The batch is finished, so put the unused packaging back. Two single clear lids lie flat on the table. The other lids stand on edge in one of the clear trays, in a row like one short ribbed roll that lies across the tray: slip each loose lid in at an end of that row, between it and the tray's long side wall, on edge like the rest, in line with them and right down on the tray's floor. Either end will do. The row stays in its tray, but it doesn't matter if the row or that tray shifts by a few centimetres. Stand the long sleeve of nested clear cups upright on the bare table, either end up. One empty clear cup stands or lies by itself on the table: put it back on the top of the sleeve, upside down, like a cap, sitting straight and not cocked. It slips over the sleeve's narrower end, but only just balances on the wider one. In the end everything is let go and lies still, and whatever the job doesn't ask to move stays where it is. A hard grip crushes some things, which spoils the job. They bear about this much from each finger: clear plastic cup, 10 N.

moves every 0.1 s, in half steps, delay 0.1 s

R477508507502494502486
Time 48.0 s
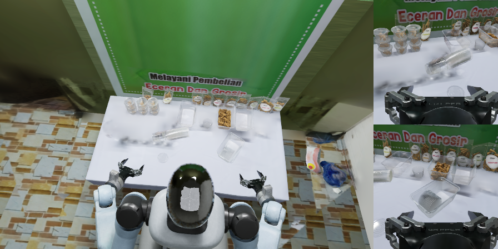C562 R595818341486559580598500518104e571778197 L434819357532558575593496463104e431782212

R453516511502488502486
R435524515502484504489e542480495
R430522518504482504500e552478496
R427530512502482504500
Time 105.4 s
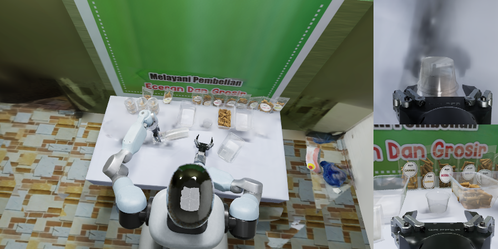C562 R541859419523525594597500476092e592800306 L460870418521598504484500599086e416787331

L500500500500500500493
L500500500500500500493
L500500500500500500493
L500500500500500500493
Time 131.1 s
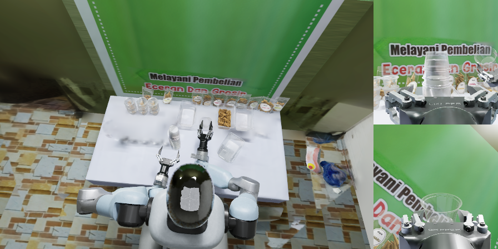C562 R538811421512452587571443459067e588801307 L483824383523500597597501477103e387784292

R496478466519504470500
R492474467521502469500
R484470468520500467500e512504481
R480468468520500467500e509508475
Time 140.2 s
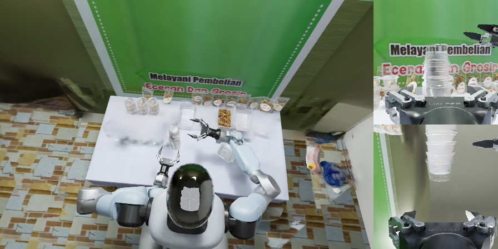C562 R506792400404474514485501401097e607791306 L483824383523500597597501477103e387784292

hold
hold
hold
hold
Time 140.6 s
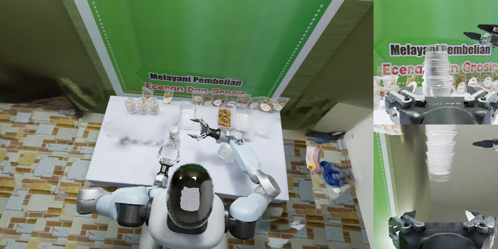C562 R506791400404474514485501401097e607791306 L483824383523500597597501477103e387784292

done
